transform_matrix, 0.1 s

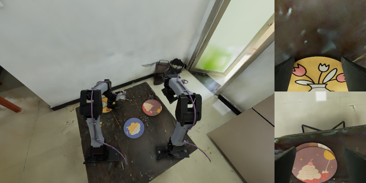R 365 -262 107, 12 -42 -90, -95 -31 1, 85. L 383 188 17, -4 -41 -91, -100 8 0, 86. Camera -117 13 827, 62 -3 -79, -4 -100 1
right matrix: 0.284 -0.951 0.124 0.365 -0.855 -0.309 -0.416 -0.262 0.434 0.012 -0.901 0.107; gripper: 0.085
left matrix: -0.073 -0.997 -0.036 0.383 -0.910 0.082 -0.406 0.188 0.408 0.003 -0.913 0.017; gripper: 0.086

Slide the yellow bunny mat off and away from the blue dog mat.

right matrix: 0.283 -0.951 0.125 0.366 -0.855 -0.309 -0.416 -0.262 0.435 0.011 -0.901 0.107; gripper: 0.086
left matrix: -0.064 -0.997 -0.038 0.383 -0.925 0.074 -0.372 0.197 0.373 0.011 -0.928 0.016
